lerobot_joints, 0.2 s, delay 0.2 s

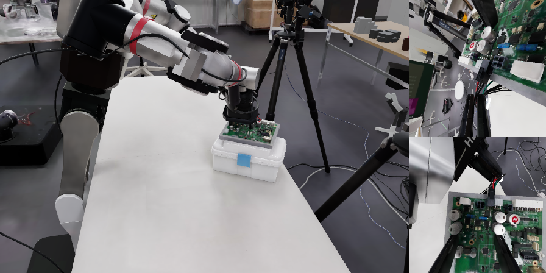R joints -80 -45 80 -83 105 -43 86, 422 -39 169, 19 36 -91, 90 -44 1, 59. L joints -72 41 -90 -60 -139 12 -63, 507 64 153, 53 -65 -54, -70 2 -72, 3. Camera 124 -1061 749, 14 85 -51, 99 -16 0
{"right_j1.pos": -79.7, "right_j2.pos": -45.3, "right_j3.pos": 80.3, "right_j4.pos": -82.8, "right_j5.pos": 105.4, "right_j6.pos": -42.7, "right_j7.pos": 85.7, "right_grip.pos": 68, "left_j1.pos": -71.5, "left_j2.pos": 40.8, "left_j3.pos": -89.8, "left_j4.pos": -60.1, "left_j5.pos": -138.7, "left_j6.pos": 11.9, "left_j7.pos": -63.4, "left_grip.pos": 3}

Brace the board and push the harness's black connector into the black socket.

{"right_j1.pos": -79.4, "right_j2.pos": -42.4, "right_j3.pos": 79.5, "right_j4.pos": -79.8, "right_j5.pos": 104.7, "right_j6.pos": -41.1, "right_j7.pos": 84.2, "right_grip.pos": 68, "left_j1.pos": -71.2, "left_j2.pos": 41.1, "left_j3.pos": -89.0, "left_j4.pos": -60.8, "left_j5.pos": -138.6, "left_j6.pos": 11.2, "left_j7.pos": -62.8, "left_grip.pos": 0}
